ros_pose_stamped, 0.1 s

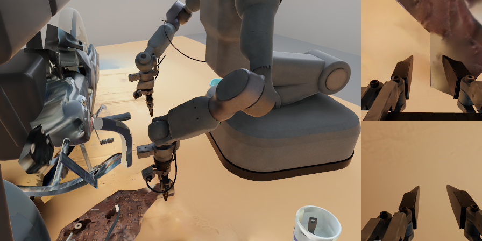R 290 -305 81, -7 1 -100, -6 -100 0, 36. L 312 248 14, 0 -1 -100, 1 -100 1, 36. Camera 424 1037 800, -19 -85 -49, -98 22 0
right_pose: {position: {x: 0.2900, y: -0.3049, z: 0.0810}, orientation: {x: -0.999, y: 0.030, z: 0.034, w: 0.003}}
right_gripper: {position: 0.0356}
left_pose: {position: {x: 0.3122, y: 0.2484, z: 0.0144}, orientation: {x: 1.000, y: 0.007, z: -0.001, w: 0.004}}
left_gripper: {position: 0.0357}

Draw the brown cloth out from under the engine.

right_pose: {position: {x: 0.2898, y: -0.3048, z: 0.0809}, orientation: {x: -0.999, y: 0.029, z: 0.034, w: 0.002}}
right_gripper: {position: 0.0355}
left_pose: {position: {x: 0.3122, y: 0.2484, z: 0.0144}, orientation: {x: 1.000, y: 0.006, z: -0.001, w: 0.003}}
left_gripper: {position: 0.0318}
